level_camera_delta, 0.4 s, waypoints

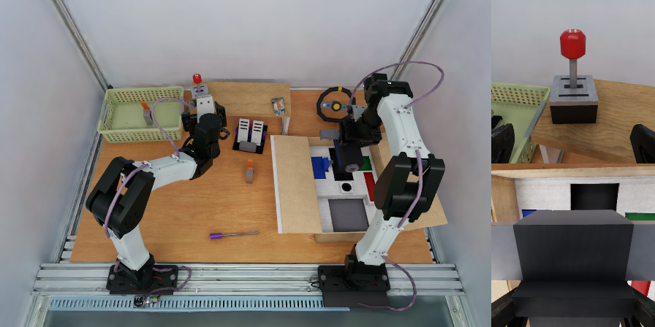R 316 789 528, -13 99 7, 99 13 1, 61. L -138 747 639, -20 15 97, 98 2 20, 83. Camera 961, 0 86 50, 100 0 0

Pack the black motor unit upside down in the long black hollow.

R502500498499500499485 L502523505493501497501
